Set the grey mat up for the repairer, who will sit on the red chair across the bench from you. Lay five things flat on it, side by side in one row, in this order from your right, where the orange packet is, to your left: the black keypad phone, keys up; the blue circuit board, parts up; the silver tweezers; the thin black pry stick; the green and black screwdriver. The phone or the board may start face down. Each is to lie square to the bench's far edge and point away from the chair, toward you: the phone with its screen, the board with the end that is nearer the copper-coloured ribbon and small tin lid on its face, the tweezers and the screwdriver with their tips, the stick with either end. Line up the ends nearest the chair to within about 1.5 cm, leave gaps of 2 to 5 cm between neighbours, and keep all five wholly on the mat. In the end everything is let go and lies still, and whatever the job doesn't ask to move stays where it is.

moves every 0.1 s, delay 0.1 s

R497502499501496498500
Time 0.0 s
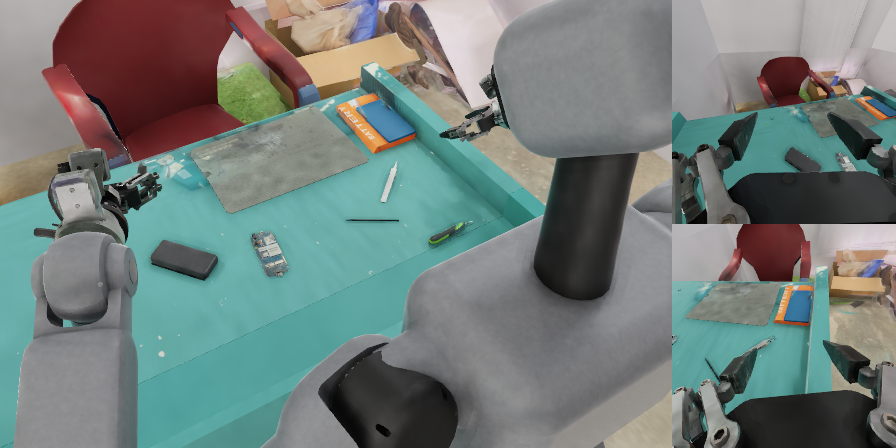C546 R559686505442561554569502572089e678622416 L414646424475528593596499526088e443655270

R495504499501491496500
R489509499501482493460
R486512500503476490460
R481514501503470488460
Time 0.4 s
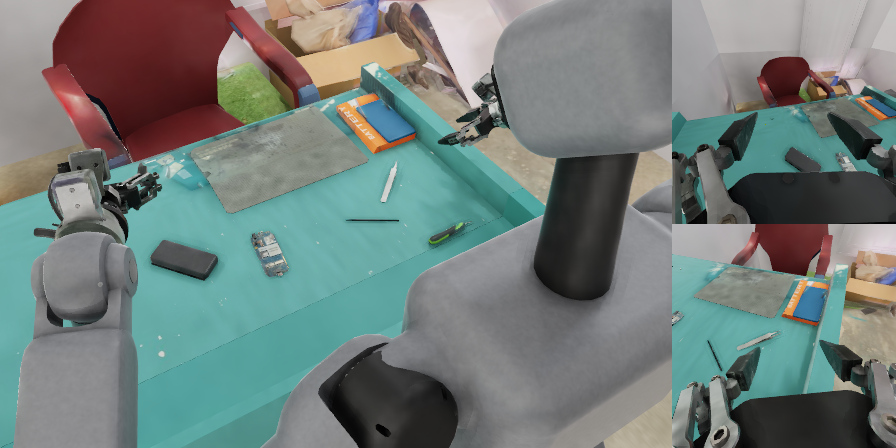C546 R556690503438567541548491587061e675631420 L414646424475528593596499526088e443655270

R477513500503466487467
R474513501504463485479
R472515500504461484488e449528548
R471515500504460484500e442514551
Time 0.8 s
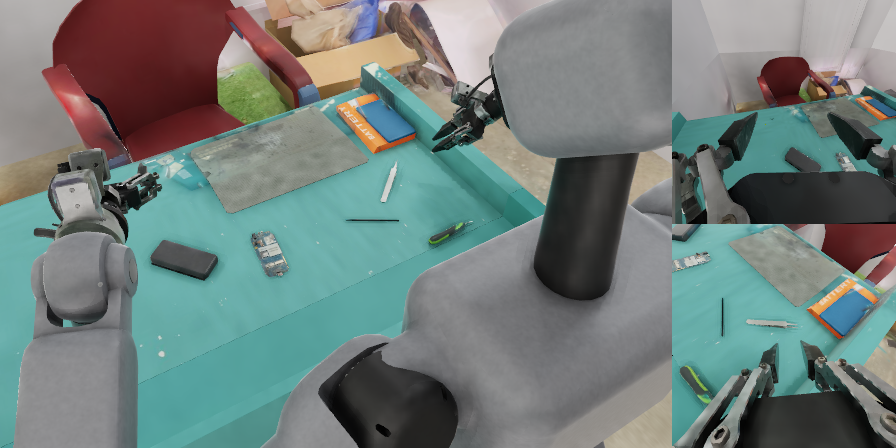C546 R548698501441579513496481598029e662647433 L414646424475528593596499526088e443655270

R472513501504463484500
R474513501504464484500
R473514500504463485500
R473515500504463485500e435476534
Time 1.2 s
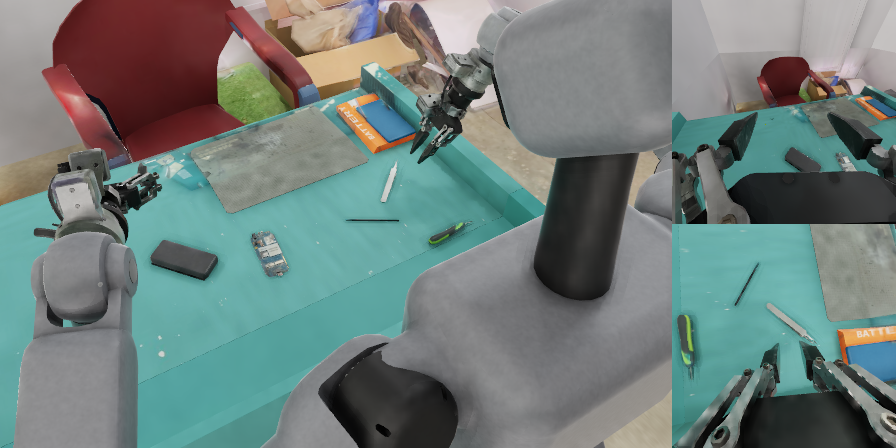C546 R539705500461591490441483579028e639647450 L414646424475528593596499526088e443655270

R474516499504464484500e436453531
R481515501505467484500
R486513503506471485500
R491509503504480489500
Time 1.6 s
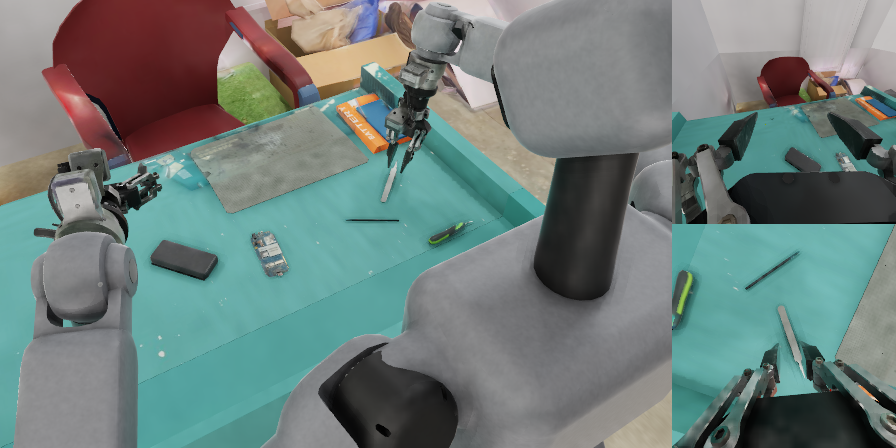C546 R529712498488598482408496538028e615634459 L414646424475528593596499526088e443655270

R494506502503487492500e468476504
R499503504501495496500
R501501503
R502500502
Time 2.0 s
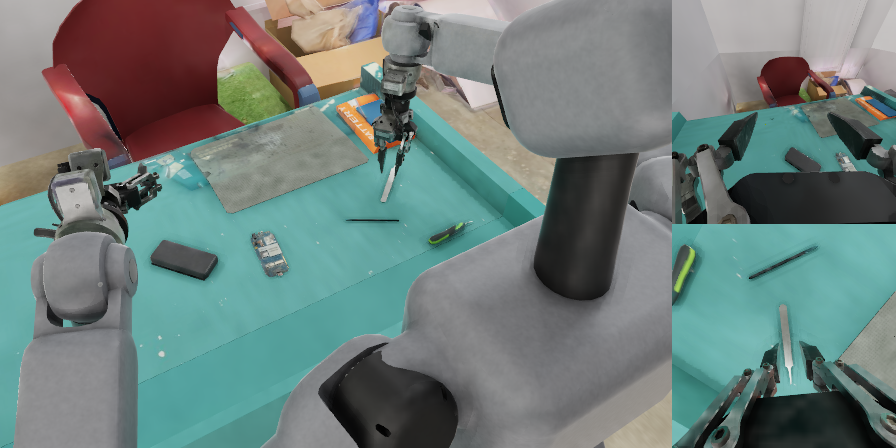C546 R528713499495598483405500531028e607629461 L414646424475528593596499526088e443655270

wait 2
R502503500
R503505499
R503507498
R502508498e499485500
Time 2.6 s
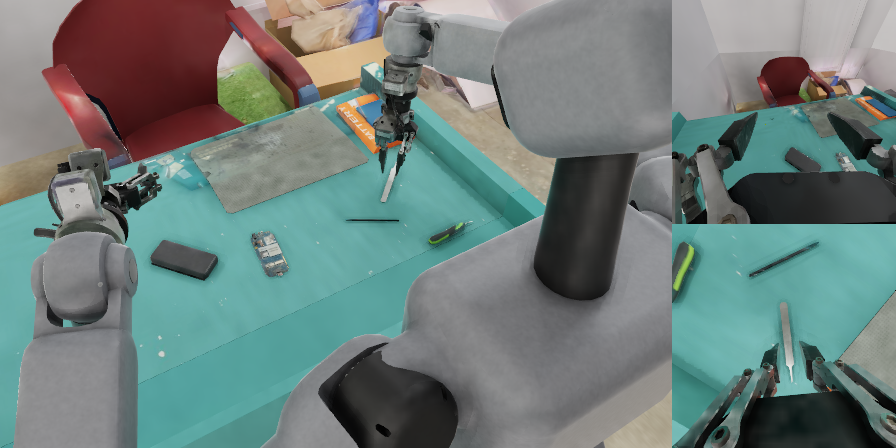C546 R529714499494598483405500531028e607628461 L414646424475528593596499526088e443655270

R501509499e496482500
R504506502
R501506500
R499507499
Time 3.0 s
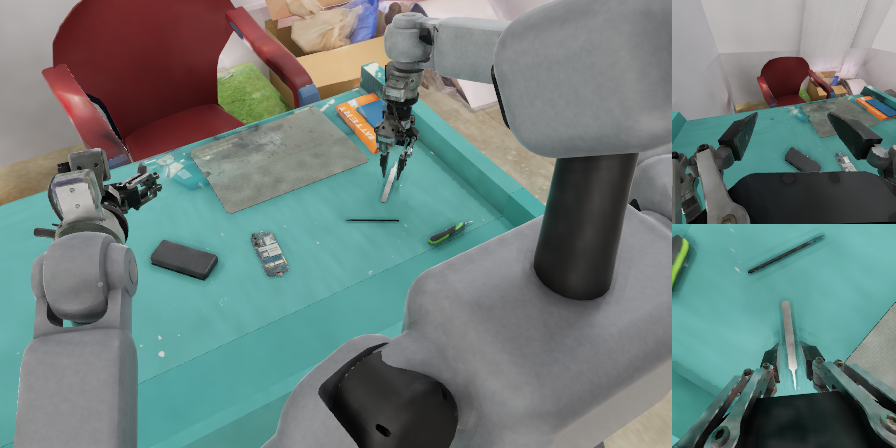C546 R529717499495598483405500531028e606624461 L414646424475528593596499526088e443655270

R499507499e494488499
R500508499e493486499
R503507503
R501506501
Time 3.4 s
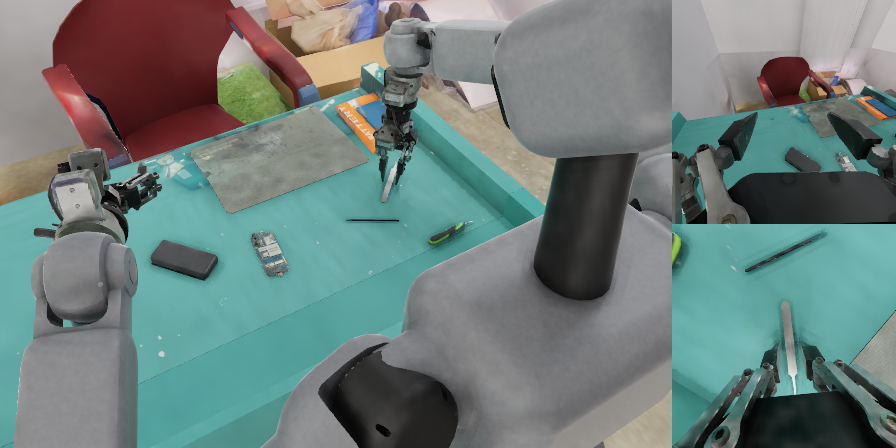C546 R529719498495598483405500531028e605621460 L414646424475528593596499526088e443655270

R499507500
R499508500e494493499
R500508499e493491499
R500500500500500500500
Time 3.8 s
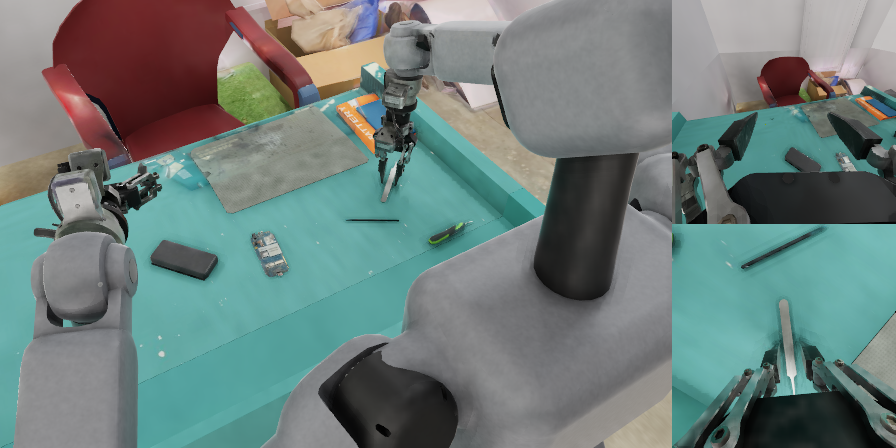C546 R528720499493598483405499531028e604620460 L414646424475528593596499526088e443655270

hold
hold
hold
hold
R501502500501500499472
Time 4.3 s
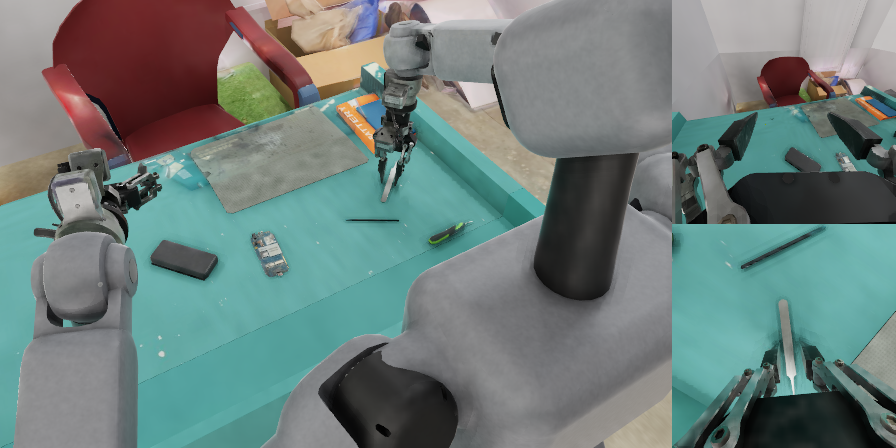C546 R528720499493598482405499531028e603619460 L414646424475528593596499526088e443655270

R502503499501500498472
R502502499501500499481
R501501499500500499489
R501496499500500499489e495488498
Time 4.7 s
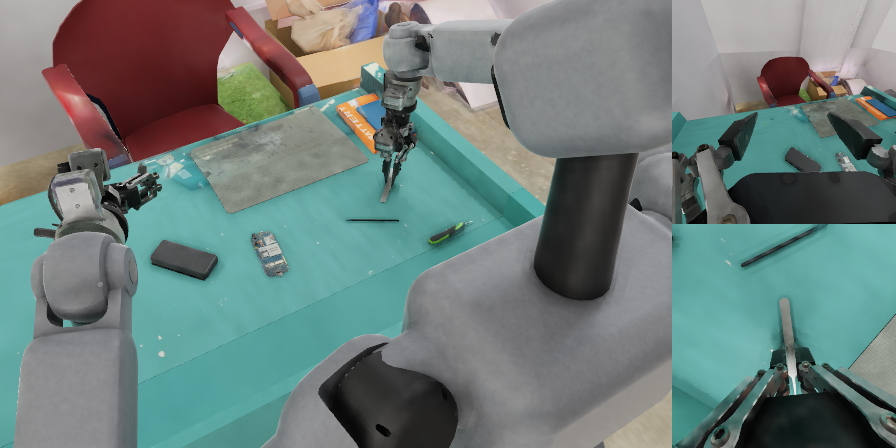C546 R529721498495598483405500532012e603617460 L414646424475528593596499526088e443655270

R500491500500500500489e494484498
R500479502
R500471501
R498479500
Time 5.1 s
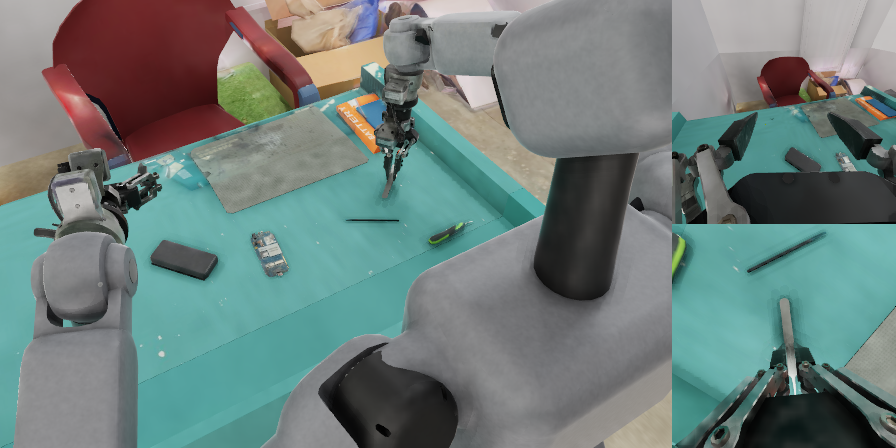C546 R529714498495598483405501531012e602613459 L414646424475528593596499526088e443655270

R498491501e498493498
hold
hold
hold
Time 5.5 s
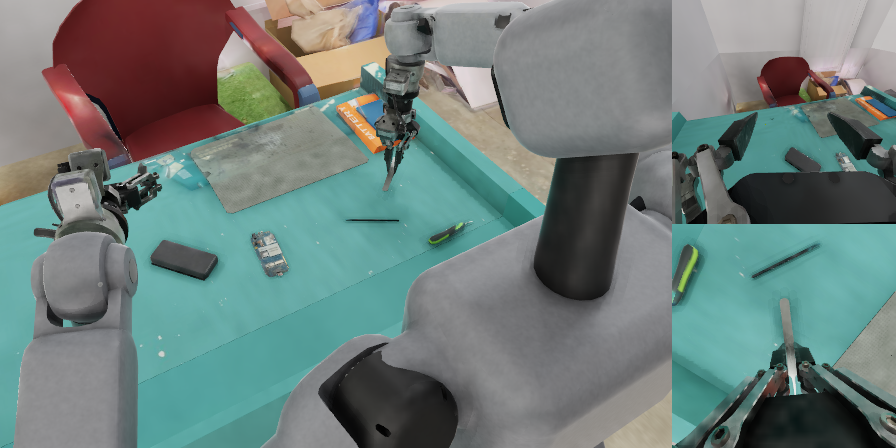C546 R529712499495598483405500532012e603611459 L414646424475528593596499526088e443655270

R498499499
hold
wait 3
R494500501500506500490
R488501501500512500490
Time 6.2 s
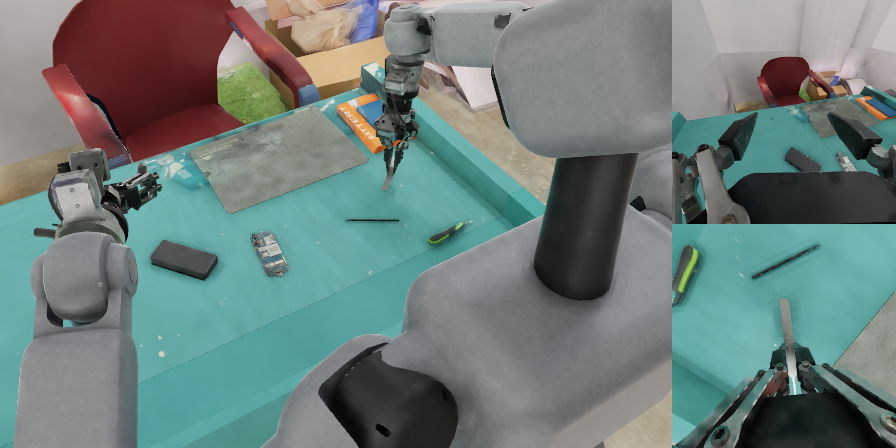C546 R528712498494598483406500534012e602611459 L414646424475528593596499526088e443655270

R476502502500525500490
R467504502500535499490
R460505502500541499490e477500499
R456506502500544500490e476502499
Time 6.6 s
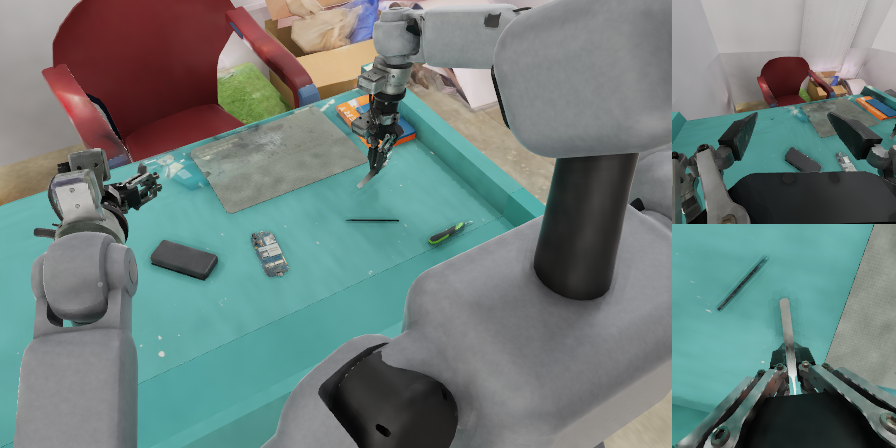C546 R515713499487598488432500573012e597611459 L414646424475528593596499526088e443655270

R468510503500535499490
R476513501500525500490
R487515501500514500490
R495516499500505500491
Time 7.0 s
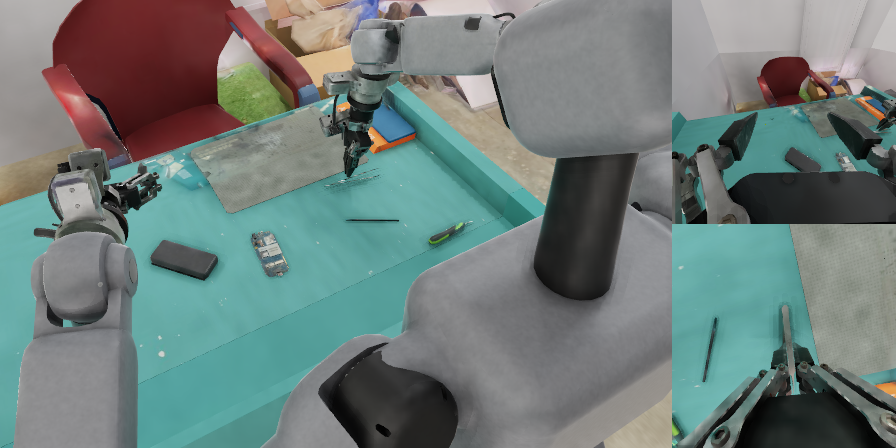C546 R504717500484598494465500594000e590613459 L414646424475528593596499526088e443655270

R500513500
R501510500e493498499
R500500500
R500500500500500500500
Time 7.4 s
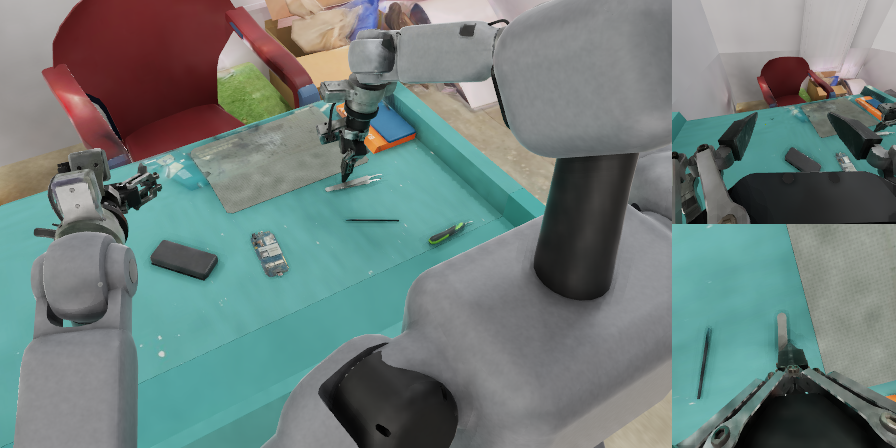C546 R503720499483598494466500594000e589614459 L414646424475528593596499526088e443655270

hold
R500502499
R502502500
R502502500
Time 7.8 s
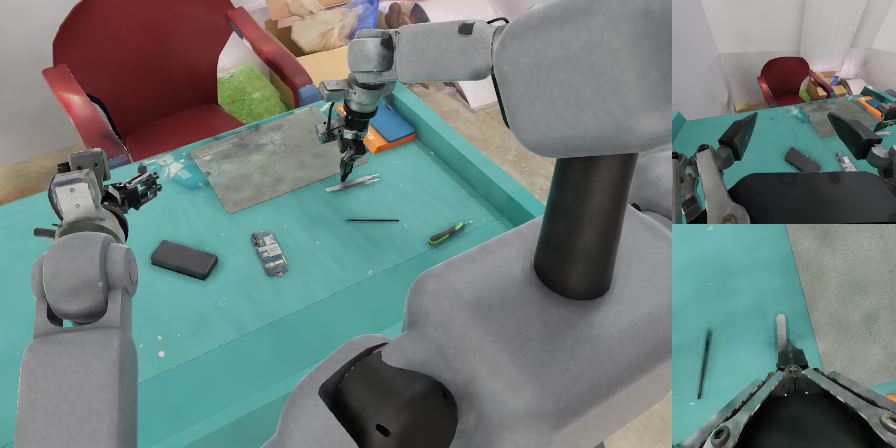C546 R503719499482598494466500594000e588614458 L414646424475528593596499526088e443655270

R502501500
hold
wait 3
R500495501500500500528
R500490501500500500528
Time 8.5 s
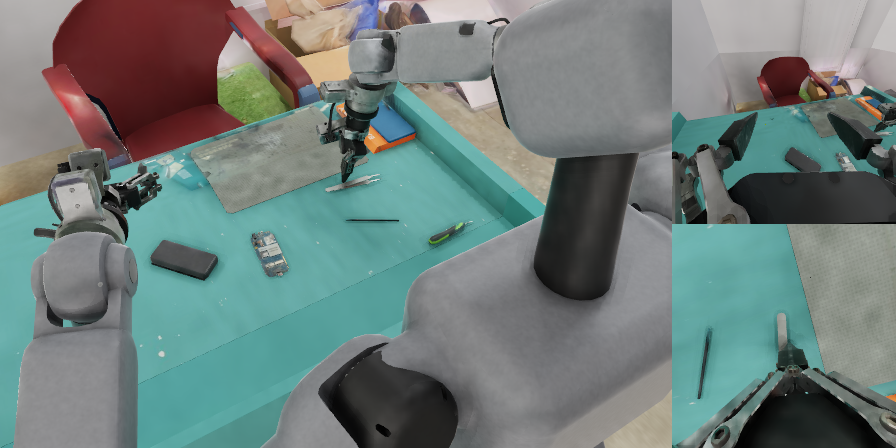C546 R503719499482598493466500594012e591613459 L414646424475528593596499526088e443655270

R501483501498500506524
R503479500496501511508
R509483502493502519500e550501503
R509488500491501526500e560513502
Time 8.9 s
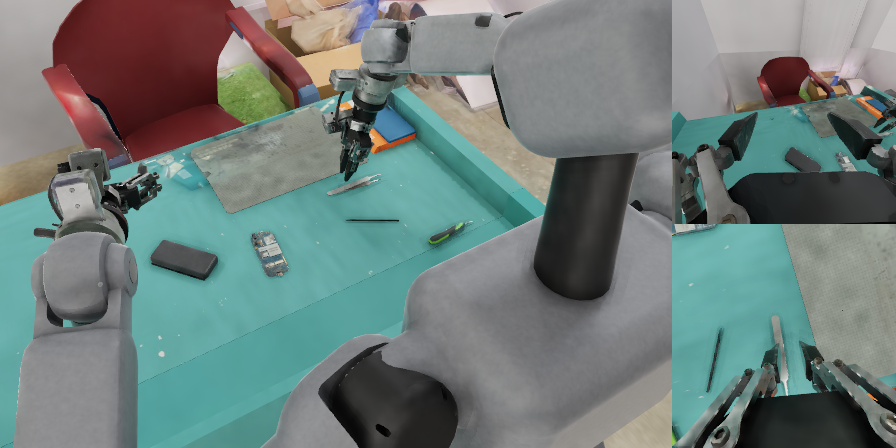C546 R502712498467593487466501594028e600614459 L414646424475528593596499526088e443655270

R515499501491502524500
R513506499492502521500
R507508497494501513500
R505509498496501507500
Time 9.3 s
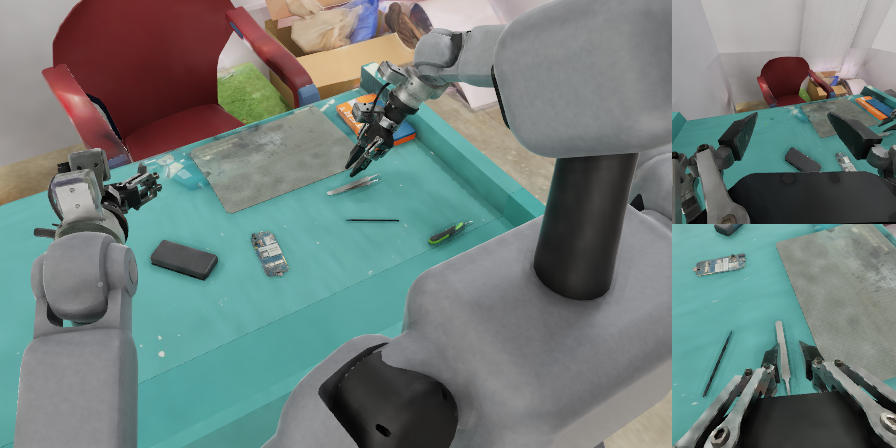C546 R507713499441578480468501595028e616620459 L414646424475528593596499526088e443655270

R500503499499500503500
R501502501
hold
hold
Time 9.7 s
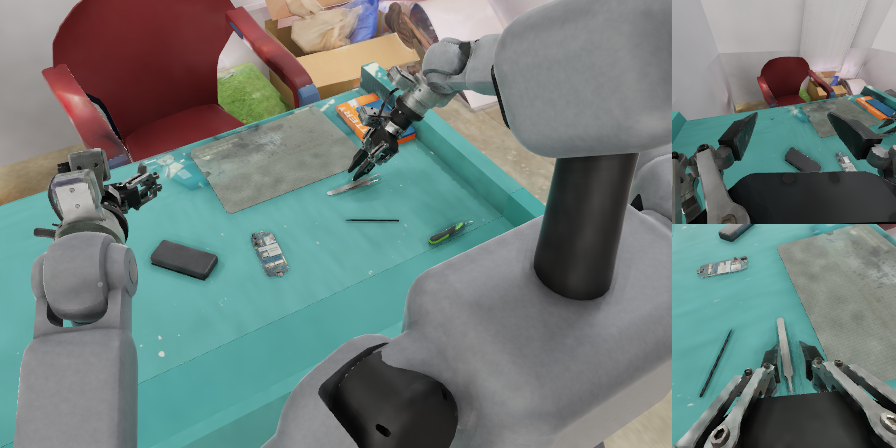C546 R507714498439576479468501595028e618623459 L414646424475528593596499526088e443655270

hold
R501502498500498500500
R502504496500496500500
R502511496500496500500
R502516496500496500500
R502517497
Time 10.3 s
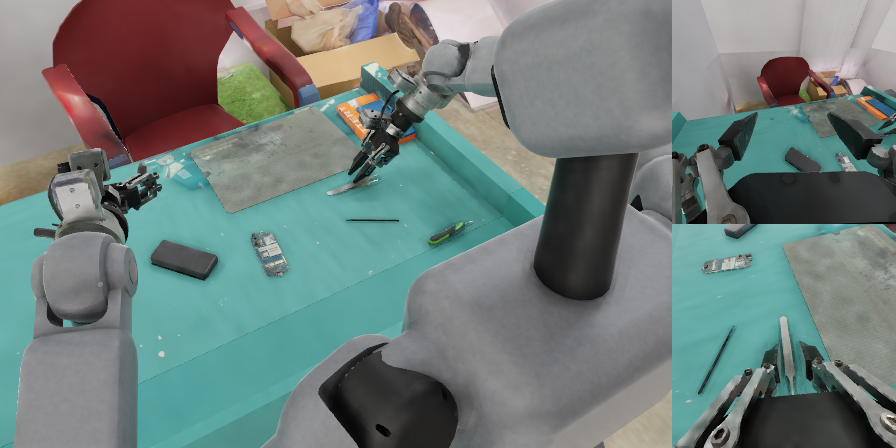C546 R508717497440576476463500593028e617624459 L414646424475528593596499526088e443655270

R502513499
R500508500500500499472
R499505500500500499472
R499503500500500500481
